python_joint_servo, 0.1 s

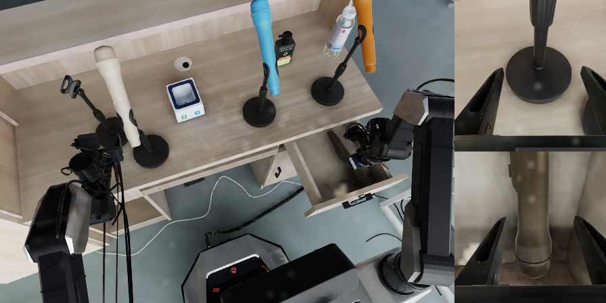R joints -29 154 -50 -36 3 -29, 303 -510 -75, 21 -11 -97, 2 -99 11, 63. L joints -9 158 -79 -68 -1 2, 603 235 93, 93 -17 -31, -19 -98 -1, 74. Camera 126 37 879, 36 -14 -92, -37 -93 0
right.servo_j([-0.501, 2.692, -0.875, -0.623, 0.056, -0.514])
right.gripper.move(0.063)
left.servo_j([-0.158, 2.753, -1.382, -1.184, -0.018, 0.035])
left.gripper.move(0.074)

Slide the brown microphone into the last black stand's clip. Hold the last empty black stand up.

right.servo_j([-0.488, 2.769, -0.939, -0.615, 0.049, -0.510])
right.gripper.move(0.064)
left.servo_j([-0.161, 2.803, -1.552, -1.063, -0.015, 0.034])
